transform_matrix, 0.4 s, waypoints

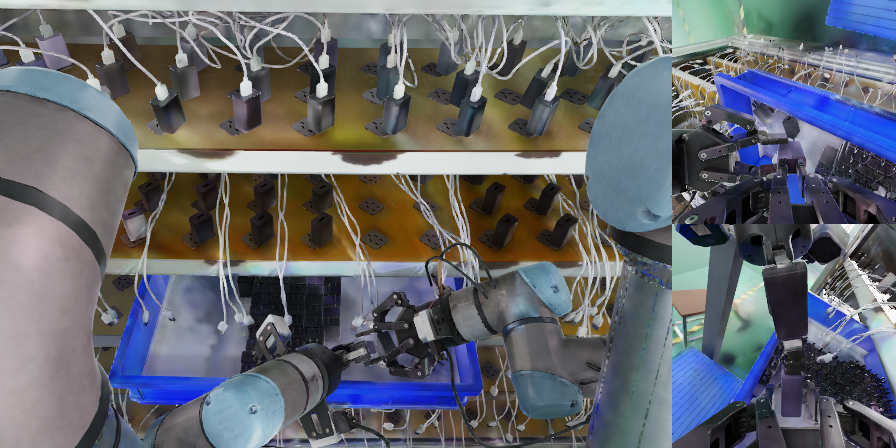R 351 -59 -78, 11 76 -64, 85 26 45, 41. L 333 -26 -56, 65 -42 -63, 1 84 -55, 15. Camera -110 6 661, 71 -2 -70, -1 -100 1
right matrix: -0.510 0.853 0.109 0.351 0.598 0.261 0.758 -0.059 0.618 0.452 -0.644 -0.078; gripper: 0.041
left matrix: -0.757 0.013 0.654 0.333 -0.349 0.838 -0.420 -0.026 -0.553 -0.546 -0.630 -0.056; gripper: 0.015

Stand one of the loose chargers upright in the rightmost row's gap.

right matrix: -0.658 0.748 0.086 0.350 0.576 0.426 0.698 -0.082 0.485 0.508 -0.711 -0.066
left matrix: -0.768 0.005 0.641 0.334 -0.332 0.853 -0.404 -0.027 -0.548 -0.523 -0.653 -0.061; gripper: 0.000
